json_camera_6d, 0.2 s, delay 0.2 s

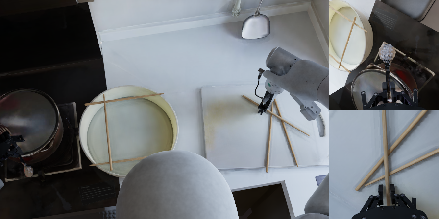R 317 -8 1284, 3 43 90, -60 73 -33, 13. L -378 107 1036, 45 23 86, -67 72 16, 7. Camera 1196, 0 -42 -91
{"right": {"position": [0.317, -0.008, 1.284], "rotation": [0.799, 0.530, -0.284, -0.601, 0.728, -0.330], "gripper": 0.013}, "left": {"position": [-0.378, 0.107, 1.036], "rotation": [0.584, 0.652, -0.483, -0.673, 0.722, 0.161], "gripper": 0.007}}

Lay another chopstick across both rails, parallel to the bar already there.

{"right": {"position": [0.315, -0.004, 1.291], "rotation": [0.804, 0.524, -0.282, -0.594, 0.731, -0.335], "gripper": 0.000}, "left": {"position": [-0.378, 0.107, 1.036], "rotation": [0.583, 0.653, -0.483, -0.674, 0.721, 0.161], "gripper": 0.000}}
